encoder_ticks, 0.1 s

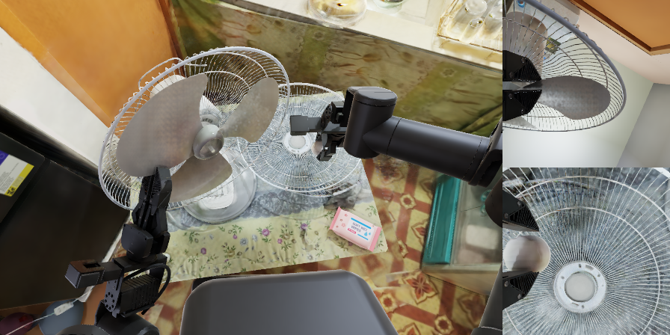R joints -84 -40 105 -94 -21 50 50, 509 -188 111, 7 2 -100, 100 3 7, 47. L joints 50 28 -9 -135 37 -38 -9, 313 197 406, 88 -22 42, -41 -81 42, 11. Camera 143 21 898, 35 1 -94, 2 -100 0
1088,1597,3242,981,1811,2615,2616,47,2613,2363,1942,511,2470,1613,1947,11

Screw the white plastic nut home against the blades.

1096,1558,3215,910,1791,2643,2568,32,2613,2363,1942,511,2470,1613,1947,0
